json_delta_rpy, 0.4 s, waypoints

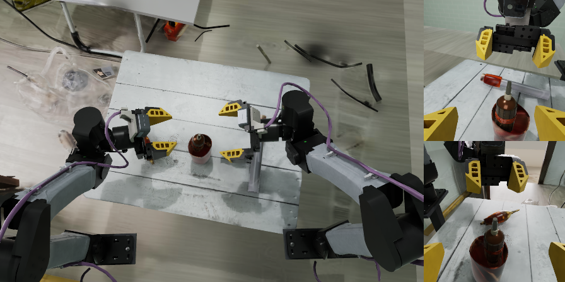R 276 -38 170, 1 98 -17, 100 -1 3, 92. L 284 95 173, 17 -98 -10, -98 -18 6, 63. Camera 60 6 874, 27 -2 -96, -3 -100 1

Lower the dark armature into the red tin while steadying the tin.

{"right": {"position": {"x": -6.9, "y": -5.9, "z": -10.5}, "rotation": {"roll": -2.1, "pitch": 4.5, "yaw": -1.7}, "grip": 1.00}, "left": {"position": {"x": -4.4, "y": -1.7, "z": 10.0}, "rotation": {"roll": -0.7, "pitch": -2.5, "yaw": -1.6}, "grip": 0.69}}
